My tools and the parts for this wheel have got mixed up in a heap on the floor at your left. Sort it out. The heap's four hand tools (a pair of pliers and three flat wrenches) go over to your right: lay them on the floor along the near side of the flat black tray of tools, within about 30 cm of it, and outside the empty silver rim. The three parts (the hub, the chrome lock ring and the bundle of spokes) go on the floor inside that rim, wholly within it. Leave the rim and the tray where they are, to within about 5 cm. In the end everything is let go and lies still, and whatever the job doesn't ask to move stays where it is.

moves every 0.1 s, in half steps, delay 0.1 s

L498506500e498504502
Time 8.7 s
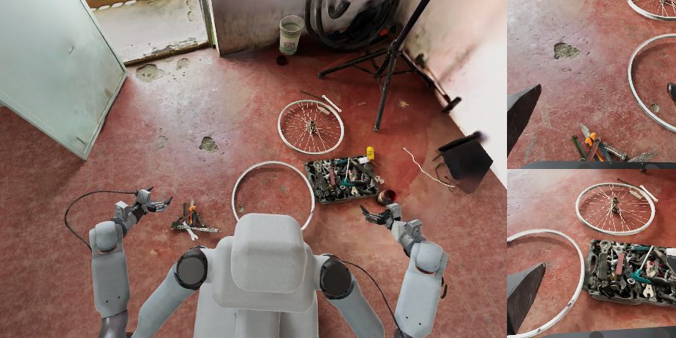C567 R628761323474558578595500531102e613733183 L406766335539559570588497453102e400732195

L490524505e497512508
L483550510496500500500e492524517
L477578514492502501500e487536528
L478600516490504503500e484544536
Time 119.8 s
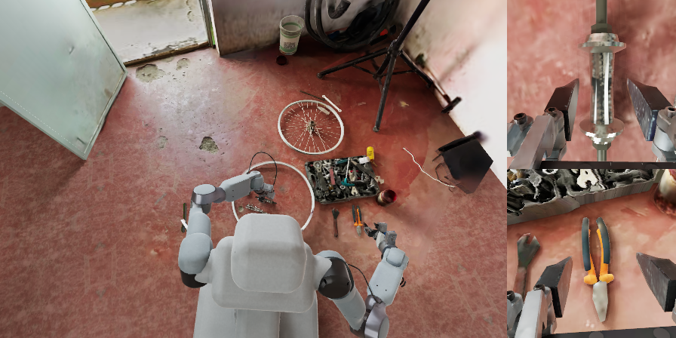C567 R668858319503574567600502494058e608771207 L522890361522597487466495406041e444764325

L492424501500504498500
L485410494500510498500
L471406489500518498500
L464410484500524498500
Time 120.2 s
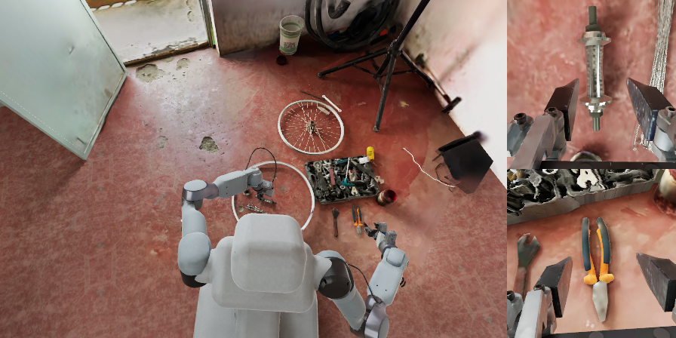C567 R668858319503574567600502494058e608771207 L518874360522597485460495409041e435756328

L458416482500524500534
L460420482502522500534
L481452490502514498524
L495484494500506498507
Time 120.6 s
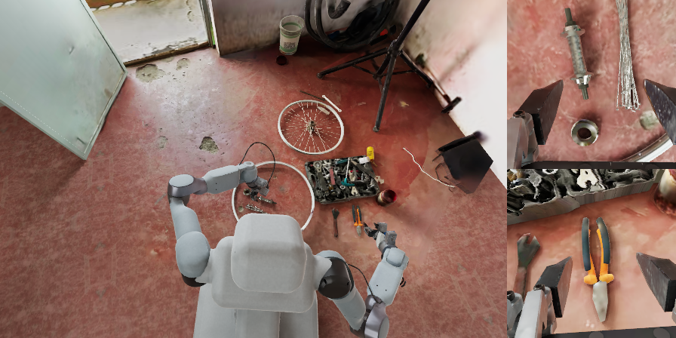C567 R668858319503574567600502494058e608771207 L511859358520597483447496415074e425748329

L502500496
hold
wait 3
L490504499e491502495
L464514498502500498500e468508479
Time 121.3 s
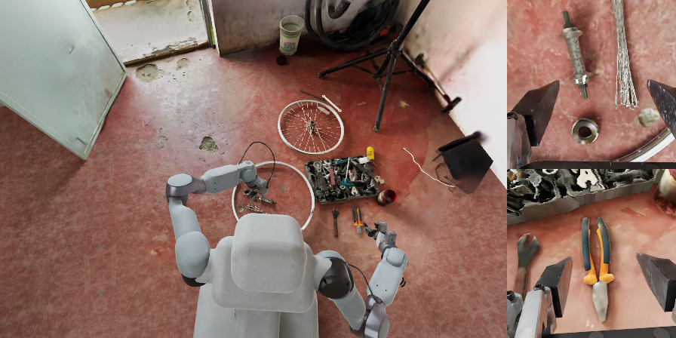C567 R668858319503574567600502494058e608771207 L511859357520596483446496416075e423747328

L423530494503500494500e435516457
L384544484505500491500e408518431
L350548472505502493500e392514411
L324544454506506495500e384504392
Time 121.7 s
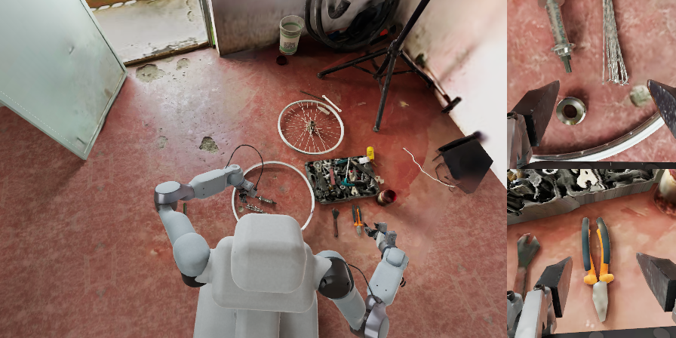C567 R668858319503574567600502494058e608771207 L489867356524596486445502417075e407748315

L302536437508508499500e382486376
L284526419506510503500e385464367
L280508403505514506500e399444368
L284488396503518510500e414426374
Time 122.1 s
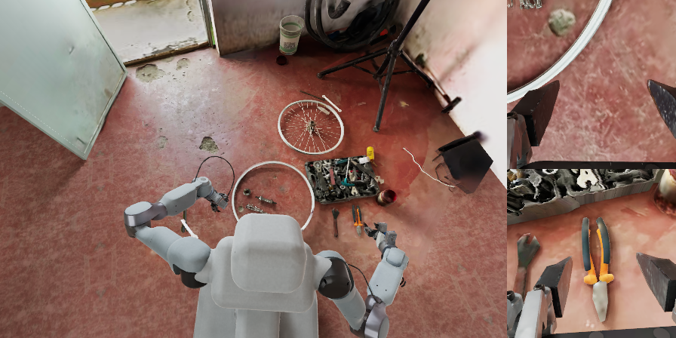C567 R668858319503574567600502494058e608771207 L451872344522597489438505421075e388744295

L297472391499520512500e432414389
L328460396497520512500e452412407
L355456409495518513500e466418425
L398460428495516509500e480434448
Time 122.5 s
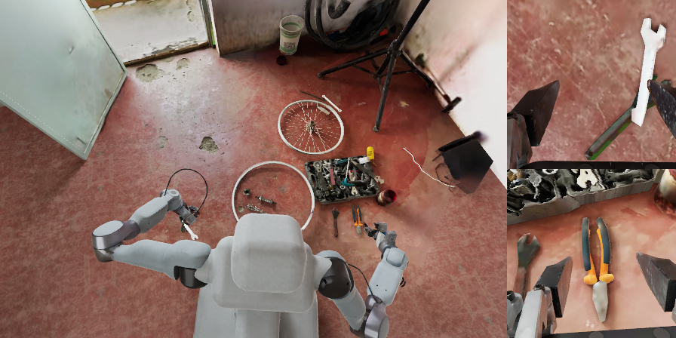C567 R668858319503574567600502494058e608771207 L410866324511598486428499431075e374728274

L443474458498510504500e489460471
L480488484e497484488
L500496496
hold
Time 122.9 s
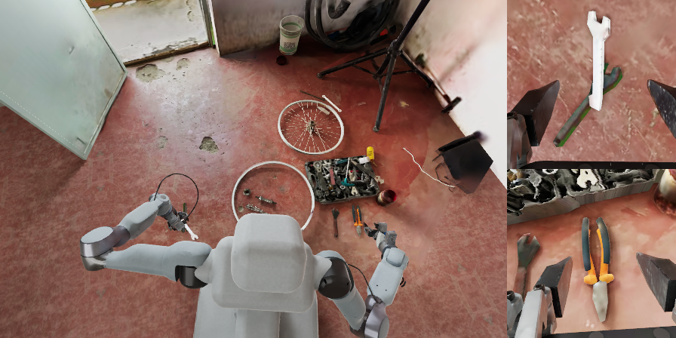C567 R668858319503574567600502494058e608771207 L400862317508599485424496436075e372720268

hold
hold
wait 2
L502512498500500500486
L502524498500500500486
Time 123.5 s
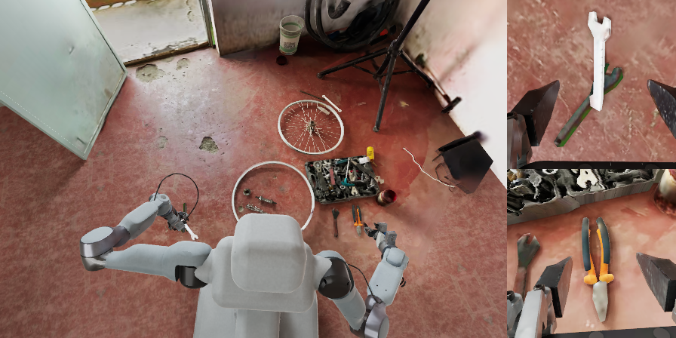C567 R668858319503574567600502494058e608771207 L400862317508599485424496436073e372721268

L504532496498500500490
L501532494
L501532494
L499532494
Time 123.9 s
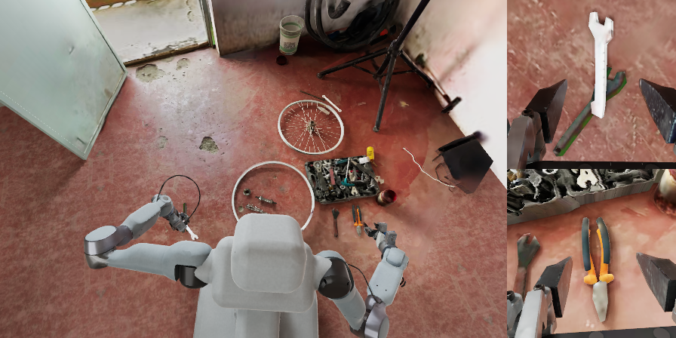C567 R668858319503574567600502494058e608771207 L401868316508598484423496436062e373725270

L501532494500500500485
L501530494500500500485
L501532494500500500489
L502532496
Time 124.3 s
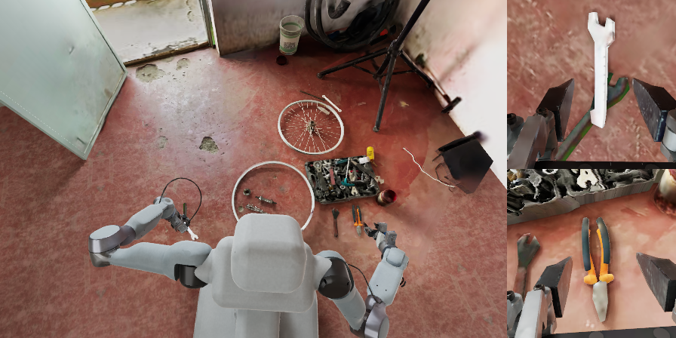C567 R668858319503574567600502494058e608771207 L401874315508598485423496436048e374729271

L501532494
L499532494
L500520496
L498520496498500502494
